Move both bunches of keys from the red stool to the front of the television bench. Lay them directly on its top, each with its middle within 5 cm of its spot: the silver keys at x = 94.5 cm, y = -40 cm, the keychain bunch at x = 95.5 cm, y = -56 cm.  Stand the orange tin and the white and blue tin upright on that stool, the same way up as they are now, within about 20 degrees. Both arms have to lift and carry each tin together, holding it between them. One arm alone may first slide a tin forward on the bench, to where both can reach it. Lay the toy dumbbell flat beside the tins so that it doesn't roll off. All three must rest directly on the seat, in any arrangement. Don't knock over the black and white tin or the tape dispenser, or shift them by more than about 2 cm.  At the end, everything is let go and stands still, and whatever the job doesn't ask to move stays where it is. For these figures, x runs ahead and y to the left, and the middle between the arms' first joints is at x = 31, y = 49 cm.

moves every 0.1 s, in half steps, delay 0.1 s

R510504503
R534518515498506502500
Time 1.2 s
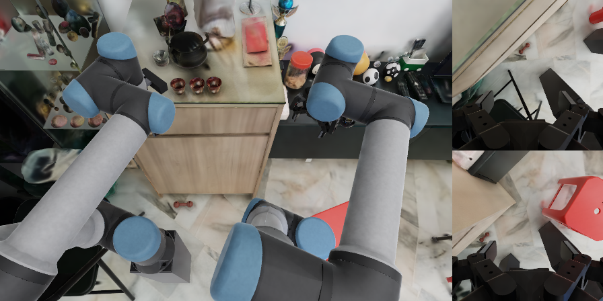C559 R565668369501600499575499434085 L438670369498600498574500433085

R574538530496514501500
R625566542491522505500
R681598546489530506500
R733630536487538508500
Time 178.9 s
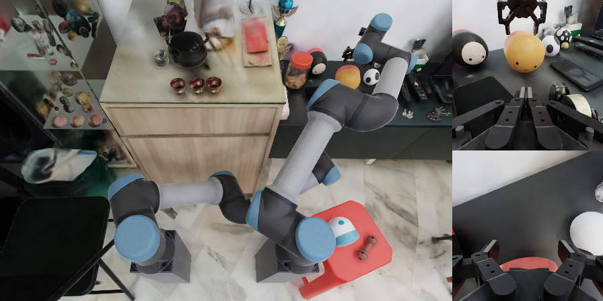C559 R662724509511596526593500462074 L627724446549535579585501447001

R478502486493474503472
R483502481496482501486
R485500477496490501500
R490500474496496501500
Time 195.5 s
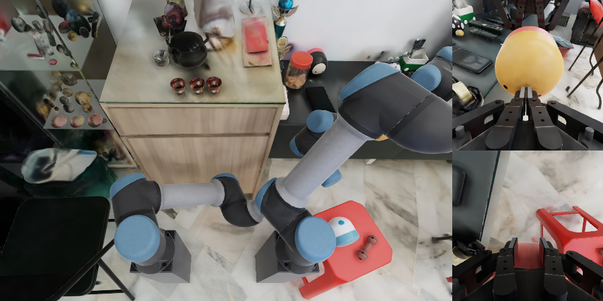C559 R674709408492599485530488405030 L641710398584549523532489406001

R491516454495516503500 L509534465497518506499
R491518452496516501500 L510534463497518506499
R491518452496516501500 L512536463497518504499
R490516460496512501500 L511534467495516503499
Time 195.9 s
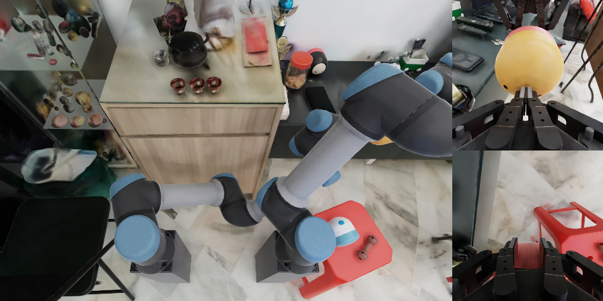C559 R675711402491598485524487404030 L641712395585550517526488404001

R490516460495512503500 L509534467495516503499
R488516460495514503500 L509534467495516503499
R488518458497514504500 L509536465495518503499
R489518456497516504500 L509538465495518503499
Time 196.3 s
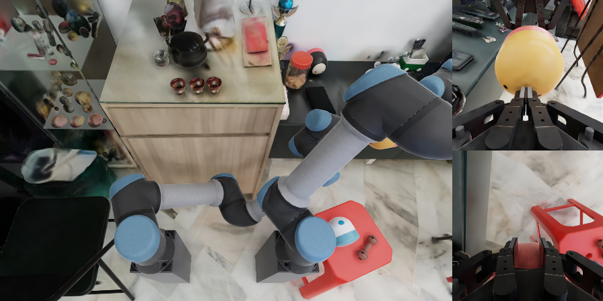C559 R676713397490598484518486403030 L642714392586550511520487403001

R489520456497516504500 L510538463495518503499
R487520455495516503500 L510538463495518503499
R487520455495516503500 L508538463495520503499
R486516461495514503500 L507536467497516504499
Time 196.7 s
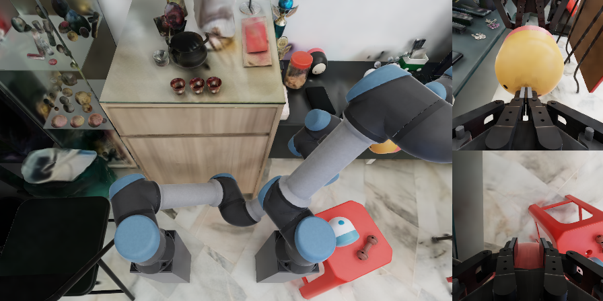C559 R677715392489598484511485402030 L643716389586551504513485402001

R486518461497514504500 L507536467497518504499
R484518461497514504500 L507538467497518504499
R484520461497514504500 L507538465497518506499
R482520459497516504500 L506540462495518505499
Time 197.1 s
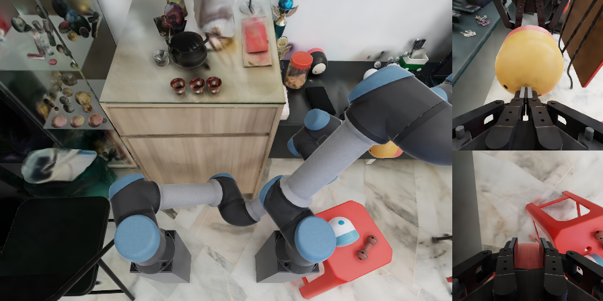C559 R677717387488598483505483401030 L643718386586551498507485401001

R482522457495516503500 L506540462495518505499
R482522457495516503500 L506540462495520503499
R482522457495516503500 L506540460495520503499
R483518465497514504500 L507536467497516504499
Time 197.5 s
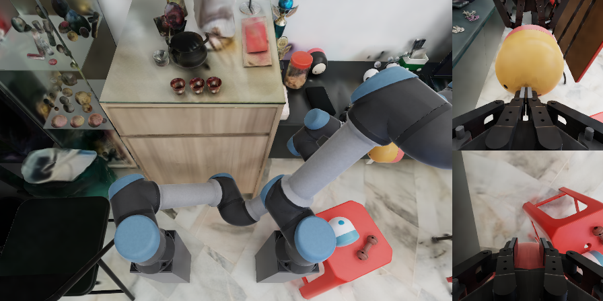C559 R677720381487598482497482402030 L643721383585552491499483401001

R481518467497514504500 L505536466497516504499
R481518467497514504500 L505538466497516504499
R479520464497514504500 L504538464497518504499
R478522460497516504500 L504540462495520503499
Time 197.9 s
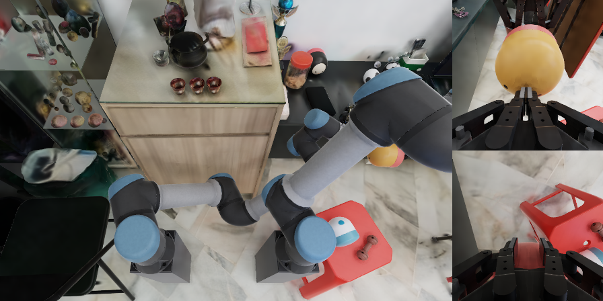C559 R677722377485597482491481402030 L643723380584552485494482402001

R478522460497516504500 L502540462495520503499
R476522458497516504500 L502542460495520503499
R476524458497518504500 L502542460495520503499
R479518468497514504500 L503536466497516504499
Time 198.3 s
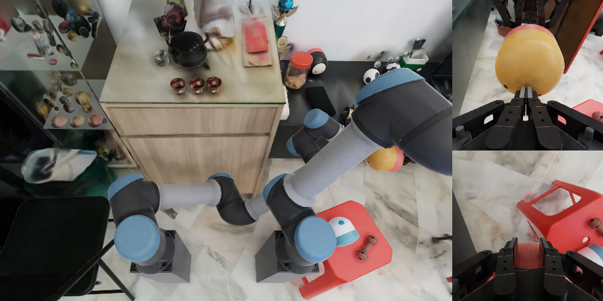C559 R677725371484597482484480403030 L643726378583552479487481403001

R477518468498514502500 L503536466497516504499
R476520470500514502500 L503536466497518504499
R475520466500514502500 L502538464500518502499
R473522464499516504500 L502538462500520502499
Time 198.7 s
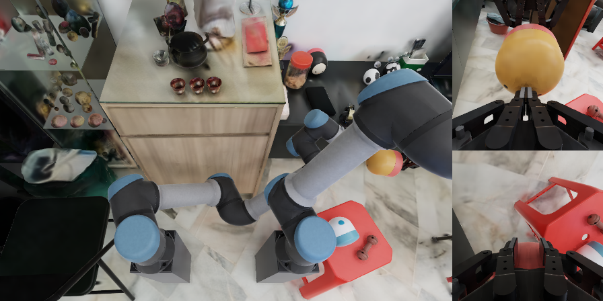C559 R676727367483597483478479405030 L643728375581552473481480404001

R473524464501516504500 L500540460500520502499
R473524464501516504500 L500540460500520502499
R473524464501518504500 L500540460498520502499
R474520472502514502500 L501534466498518502499
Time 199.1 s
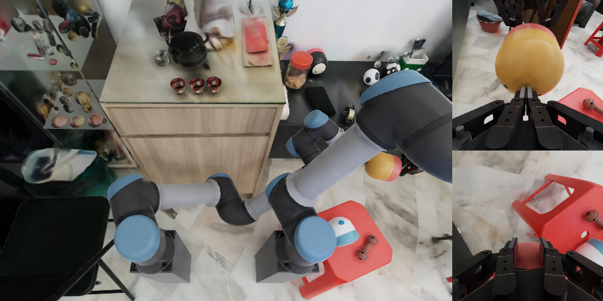C559 R675730362482597484473479406030 L642731373579552468475481405001

R474520472502514502500 L499534465498518502499
R472520471502514502500 L499534465500518502499
R470522469502516502500 L500536464500518502499
R471524467501516504500 L498538461500520502499
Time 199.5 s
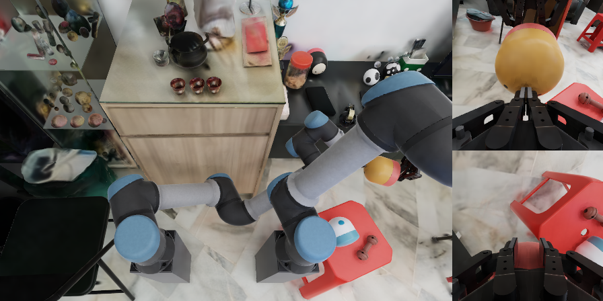C559 R674732357481597485466479408030 L642733370577552463468481407001

R469524467501516504500 L498538461500520502499
R469526467501518504500 L498538459498520502499
R469526467502518502500 L498538459498520502499
R472520473502514502500 L500534464498516502499
